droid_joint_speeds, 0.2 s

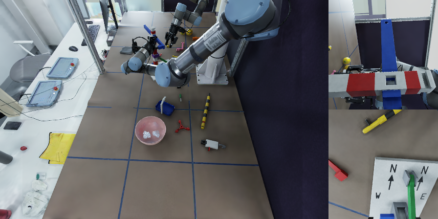R joints 26 -80 120 -62 94 220, 384 -166 175, 34 37 -87, -61 79 10, 59. L joints -48 -151 -40 -244 -136 -138, 474 26 350, -37 -93 -1, 0 -1 100, 26. Camera 360 1117 1016, 3 -58 -82, -100 -4 -2

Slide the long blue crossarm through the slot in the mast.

[-0.02, -0.49, 0.02, 0.04, 0.34, 0.22, 0.32, 0.00, 0.00, 0.00, 0.00, 0.00, 0.00, 1.00]
